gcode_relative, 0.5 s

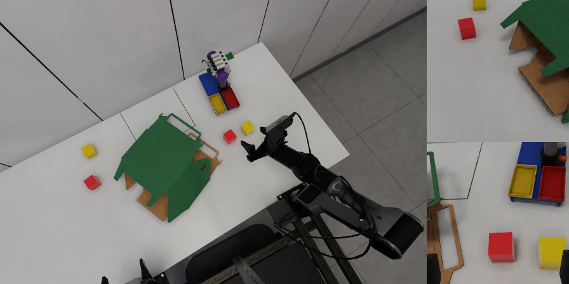R 267 -251 198, 81 17 -56, 12 -98 -13, 81. L 102 291 247, 84 -7 -54, -10 -99 -2, 100. Camera 79 19 1038, 27 -16 -95, -51 -86 0

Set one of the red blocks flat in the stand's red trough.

T1 G91 G1 X33.6 Y15.2 Z-57.1 A-1.0 B0.1 C-1.2 S71.1
